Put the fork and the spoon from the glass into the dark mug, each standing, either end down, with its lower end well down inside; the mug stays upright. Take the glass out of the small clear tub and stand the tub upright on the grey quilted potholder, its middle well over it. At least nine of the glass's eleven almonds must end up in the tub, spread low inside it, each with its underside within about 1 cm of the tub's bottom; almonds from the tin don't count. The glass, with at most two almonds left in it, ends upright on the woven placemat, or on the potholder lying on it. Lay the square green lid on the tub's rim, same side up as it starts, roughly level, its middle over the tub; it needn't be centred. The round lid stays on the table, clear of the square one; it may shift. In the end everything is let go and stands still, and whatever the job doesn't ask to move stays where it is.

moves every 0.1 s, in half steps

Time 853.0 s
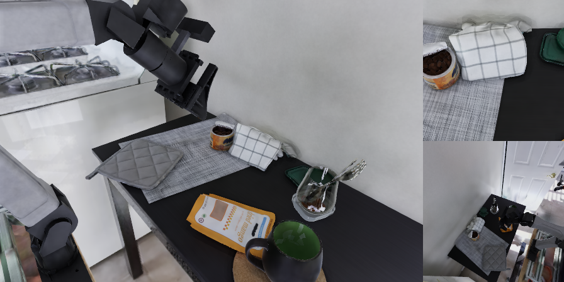C533 R492565382556567549565501424073

R516502492500504500460
R529504482500510500460
R549508472500516500471
R561514465498518501493
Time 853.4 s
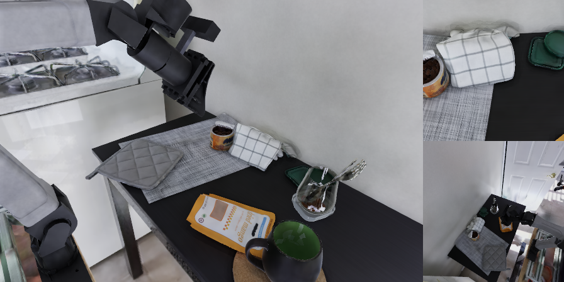C533 R497564378560565547561501420027

R571520461496520501508
R574526458495520504500
R574526458495518504500
R576524459496518501500
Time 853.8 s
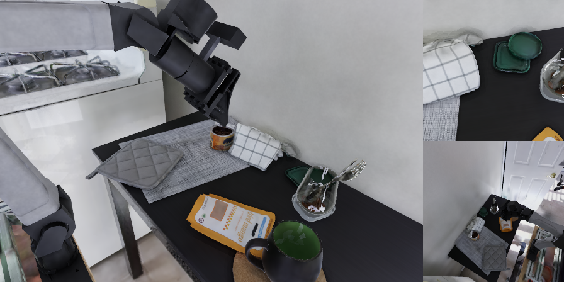C533 R509566371566565538549501413031

R574524460496518501500
R574526460497518503500
R568526460495516504500
R561524465495516504500
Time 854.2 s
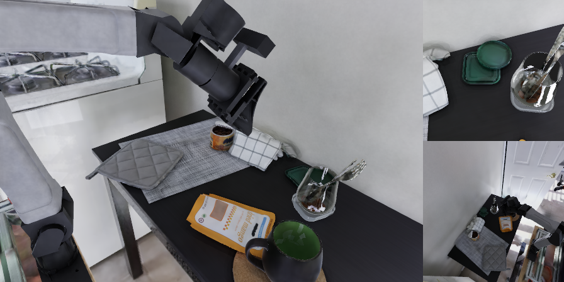C533 R520567366570564532540501408031

R550524469495512504500
R535520480497508503500
R529520480497508503500
R528520483497508503500
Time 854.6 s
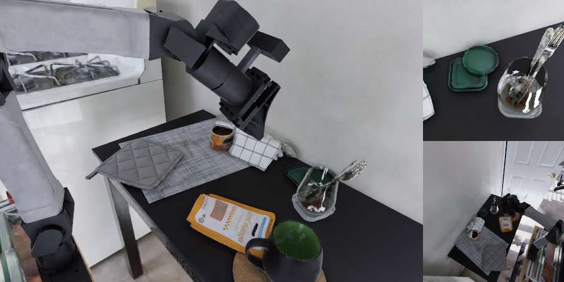C533 R526567363572564528535501407031

R529520482497508503500
R527522481496508506500
R525522482496508506500
R523522482498508505500
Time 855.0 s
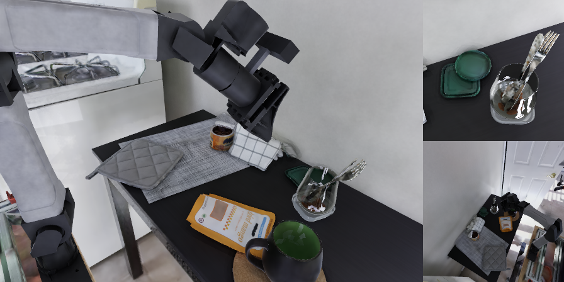C533 R529568361573564526533501406031

R523524482498508505500
R523524482496508506500
R518522486496508506500
R513522489498506505500
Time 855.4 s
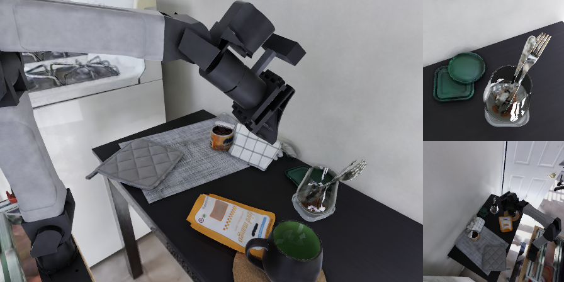C533 R531568360573564524531501405031

R507522491498504505500
R507522491498504505500
R506522493498504505500
R505522491498504505500
R506520493498504505500
R504516494
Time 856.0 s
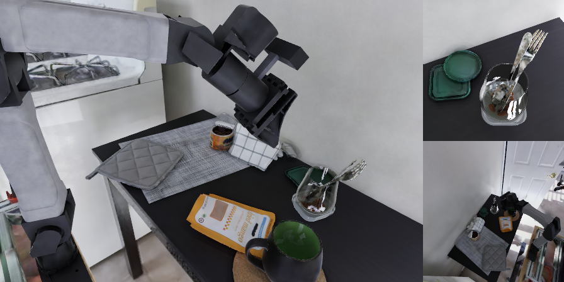C533 R532569359573565523530500405031

R501510497
hold
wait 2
R501504508499506498500
R503506518500514496500
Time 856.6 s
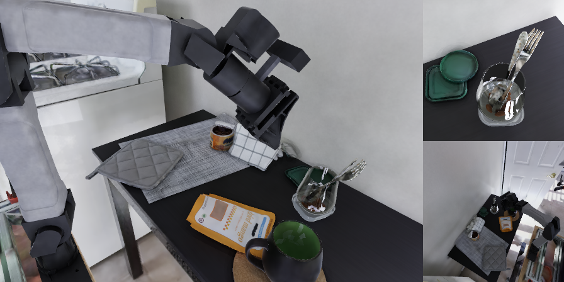C533 R534570358574564521527500404031

R507510528502526493500
R504520537502532493500
R506532538502540495500
R508540531500546496500
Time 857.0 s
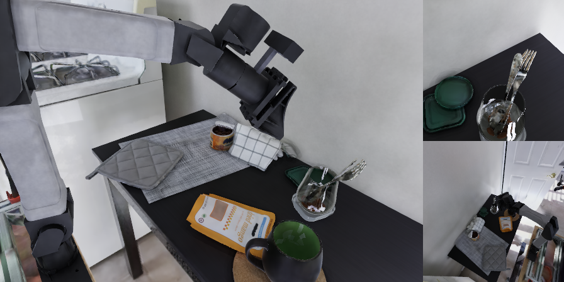C533 R537568365581557510512501401031

R513542527500550496500
R517534528502552493500
R523520525502550488500
R527498524502546484500
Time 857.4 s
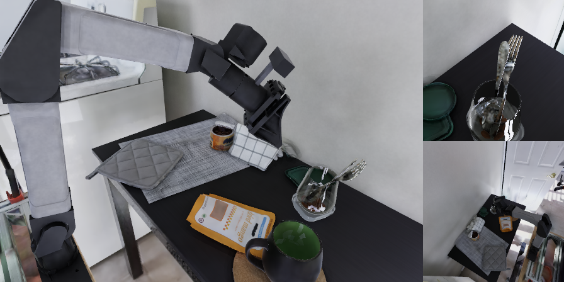C533 R540576369582556490488499401031

R526486522504538483500
R516482513504526488500
R509490512503520490500
R506494515502516493500
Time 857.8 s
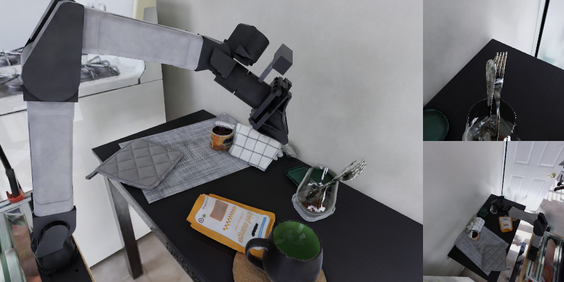C533 R544575370583551479474502403031

R507498523500514496500
R508500525500514496500
R510500524502514495500
R507498523502514495500
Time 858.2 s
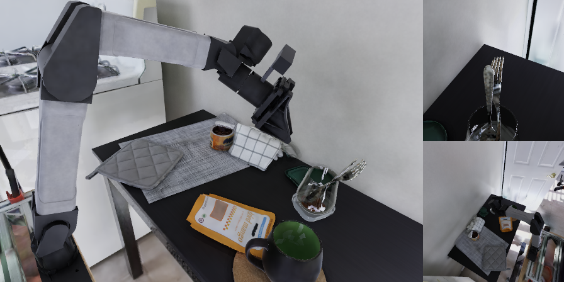C533 R546575371582549471465503406031

R501496519500508496500
R498494518
R495494515
R496496517
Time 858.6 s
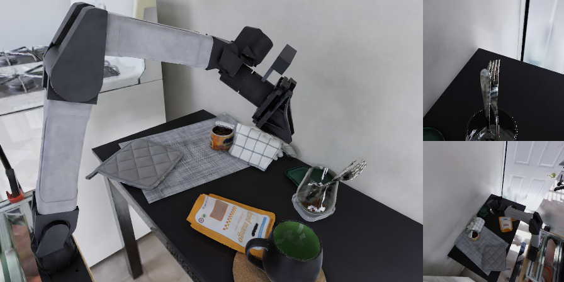C533 R547575372582547467461504408031

R494496517
R494498517
R495500515
R497500508
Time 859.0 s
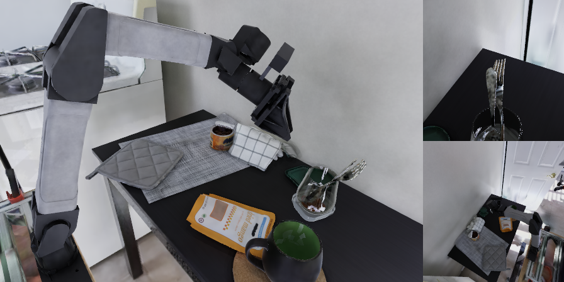C533 R546575374582547469462504407031

hold
hold
hold
R515504494499502498500
R529508486
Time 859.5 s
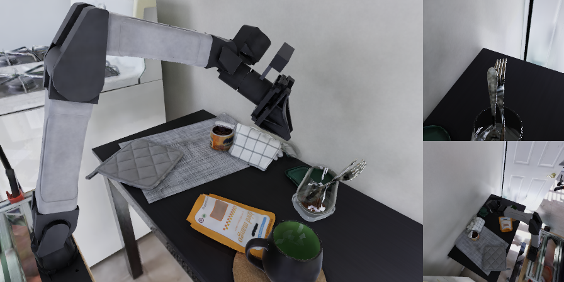C533 R546575374582547469462504407031

R548512481498504494500
R561512476497504493500
R572512465495506493500
R576514459493504492500
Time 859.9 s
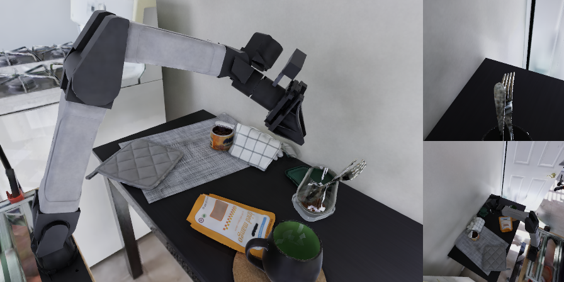C533 R555577373584544467461506408031

R577514461493504492500
R573516461491502495500
R572520463493500498500
R567520463494500500500
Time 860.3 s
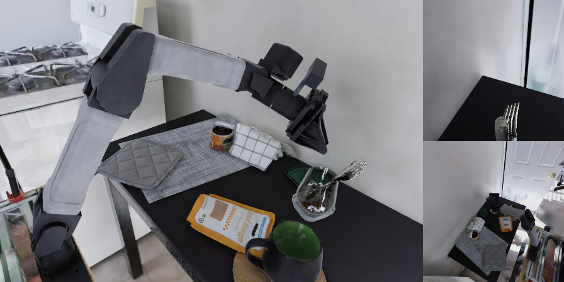C533 R568581369584539463458505409031

R551514471
R542512475
R539508478
R539508480
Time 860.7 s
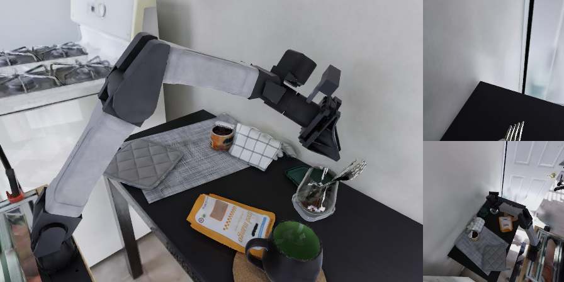C533 R574583366584539463458504409031

R534510478
R528510478
R525508482
R525506482
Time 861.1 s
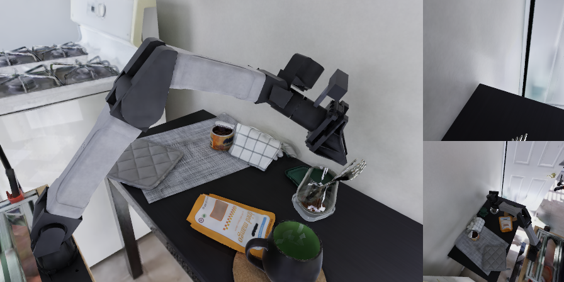C533 R577584365584539463458504409031

R527506481
R526508479
R524508480
R519506482
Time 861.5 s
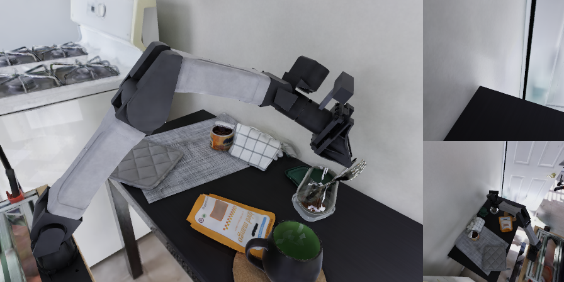C533 R580586364584539463458504409031

R514502486
R512500487
R510500487
R510502487
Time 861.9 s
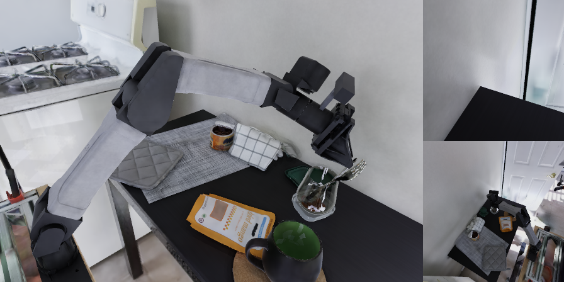C533 R580585364584539463458504409031

R509502486
R508502486
R505504491
R501504497
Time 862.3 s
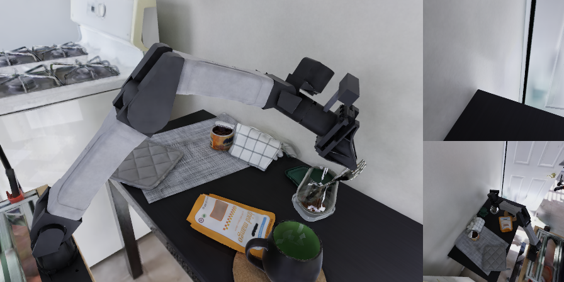C533 R581586362584539463458504409031

hold
hold
hold
hold
R498502501499500498469
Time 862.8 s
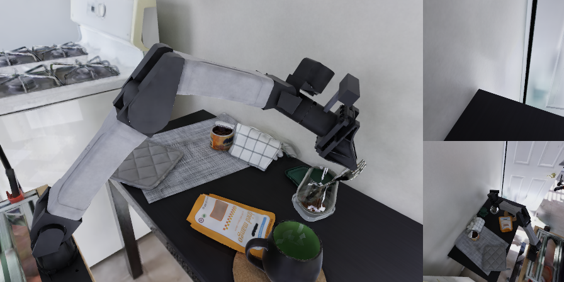C533 R582585362585539464459505409023

R498500501499500498469
R496506500498500501485
R493508498497500503489
R493508498497500503489
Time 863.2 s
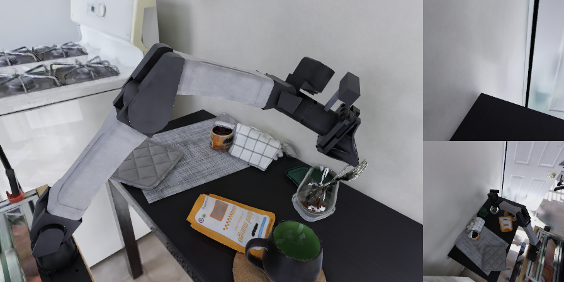C533 R582585362585538464459505409012

R495508498499500503489
R495506498
R495506498
R495506498
R496506500
R496506500
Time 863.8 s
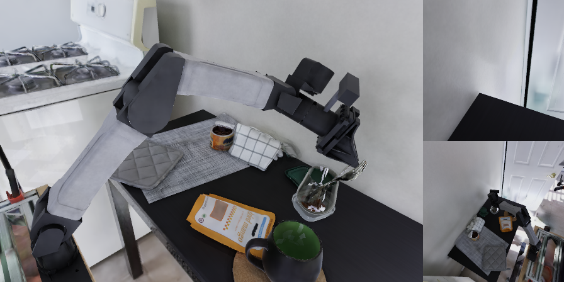C533 R582585362585537463459505409012

R496506500
R496504500
R498504501
R499504503
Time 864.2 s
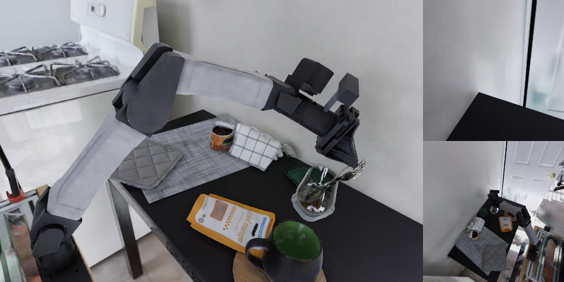C533 R582585362585537463459505409012

R499504503
hold
R498488507497498499490
R498474512
R499432509494498491490
R500392511492498484490
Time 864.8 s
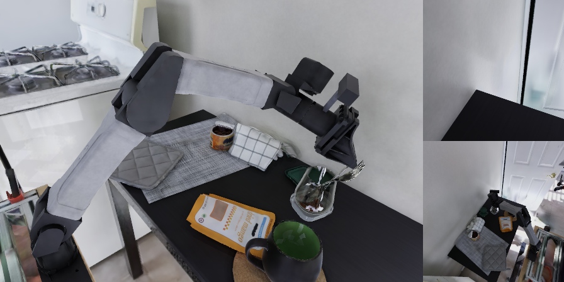C533 R581585361584539463459502409012

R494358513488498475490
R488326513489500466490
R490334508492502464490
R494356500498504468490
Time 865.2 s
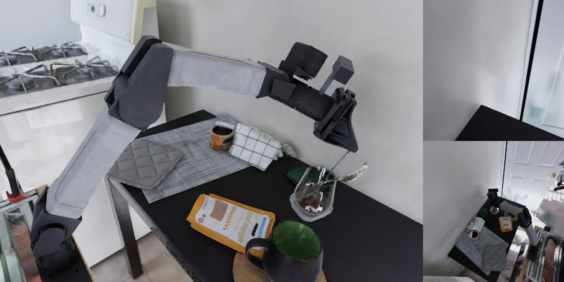C533 R580574364588531464462499407006

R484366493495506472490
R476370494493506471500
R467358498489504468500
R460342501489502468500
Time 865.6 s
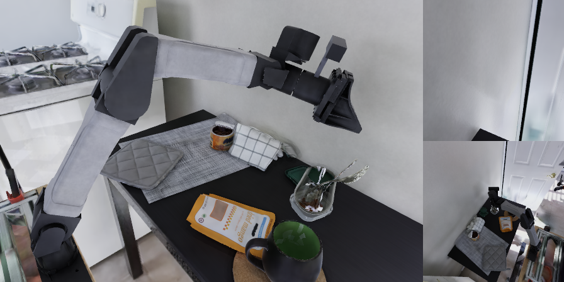C533 R577563364590522463463498407000

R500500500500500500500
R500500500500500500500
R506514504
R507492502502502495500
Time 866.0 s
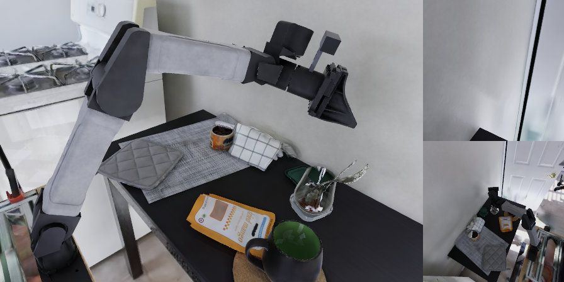C533 R575563365591522464465495407000

R509482501503502492500
R510482503503502492500
R492482501506496498530
R475482497507490506530
R453480495508480514523
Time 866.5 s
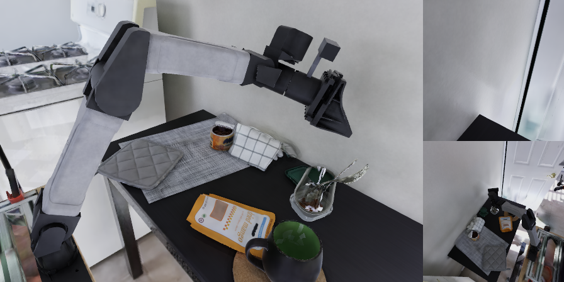C533 R572568365590530467469491405030

R441452493513476512500
R436430491518474508500
R433428494520472507500
R429448496520468512500
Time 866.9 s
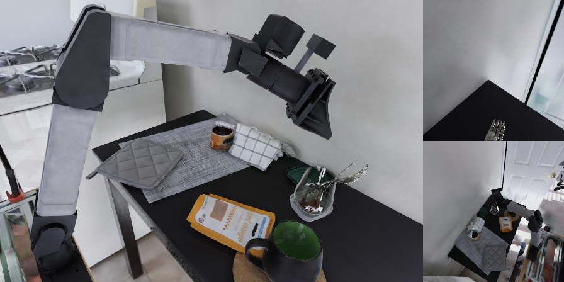C533 R560567363588543481483491402030

R429470500517468517500
R436484502516468518500
R448486503514472514500
R456482502512476508500
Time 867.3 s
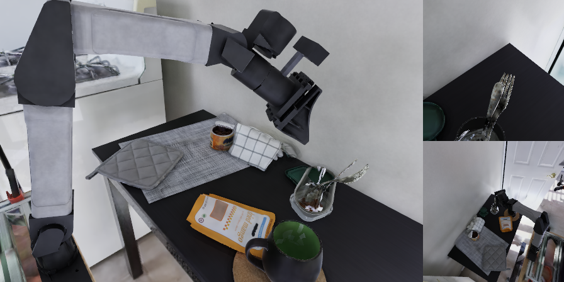C533 R549570362582557496499496400030

R475472501509484501500
R478468500508486499500
R481468497506488498500
R480470493506490498500
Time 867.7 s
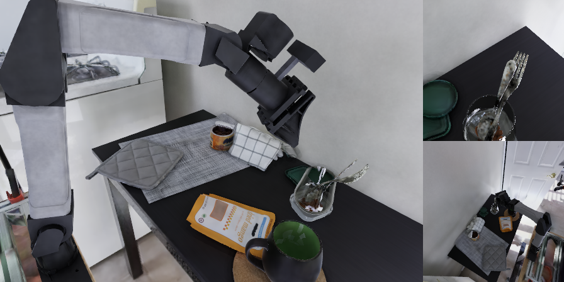C533 R544572363578562504506499400030

R484468493505492496500
R486468492505492496500
R486468492505492496500
R486468492503492497500
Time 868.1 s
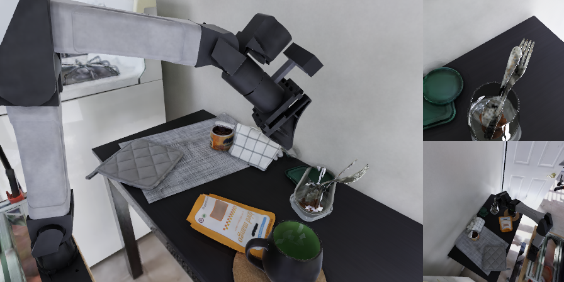C533 R541573362575565508510501401030

R488466492502494495500
R495464493503496492500
R499462492503498490500
R503462490503500490500
